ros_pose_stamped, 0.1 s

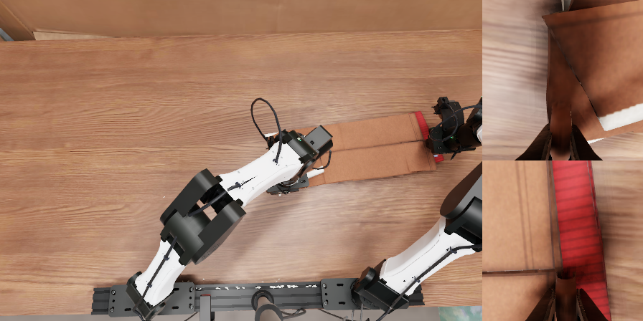R 369 -479 45, 25 2 -97, 6 -100 0, 12. L 266 -71 32, -1 1 -100, 13 -99 -1, 12. Camera 35 36 906, 33 0 -94, -2 -100 0
right_pose: {position: {x: 0.3693, y: -0.4794, z: 0.0448}, orientation: {x: -0.992, y: -0.030, z: -0.124, w: 0.005}}
right_gripper: {position: 0.0116}
left_pose: {position: {x: 0.2664, y: -0.0706, z: 0.0318}, orientation: {x: -0.998, y: -0.067, z: 0.003, w: 0.006}}
left_gripper: {position: 0.0118}

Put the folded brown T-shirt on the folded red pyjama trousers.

right_pose: {position: {x: 0.3693, y: -0.4776, z: 0.0451}, orientation: {x: -0.992, y: -0.030, z: -0.125, w: 0.003}}
right_gripper: {position: 0.0000}
left_pose: {position: {x: 0.2668, y: -0.0704, z: 0.0296}, orientation: {x: -0.998, y: -0.068, z: 0.004, w: 0.009}}
left_gripper: {position: 0.0000}
